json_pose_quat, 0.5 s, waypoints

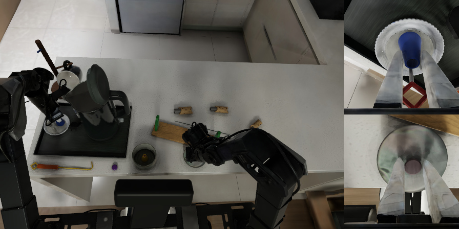R 272 -176 52, 31 2 -95, 2 -100 -1, 22. L 419 383 58, 2 -2 -100, -75 -66 0, 21. Camera -5 -3 871, 48 -9 -87, -2 -100 9
{"right": {"position": [0.272, -0.176, 0.052], "rotation": [0.006, -0.988, -0.010, -0.155], "gripper": 0.022}, "left": {"position": [0.419, 0.383, 0.058], "rotation": [0.005, 0.910, -0.414, 0.011], "gripper": 0.021}}

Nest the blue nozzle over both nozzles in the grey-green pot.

{"right": {"position": [0.272, -0.177, 0.052], "gripper": 0.009}, "left": {"position": [0.427, 0.384, 0.147], "rotation": [0.002, 0.911, -0.413, 0.016], "gripper": 0.011}}
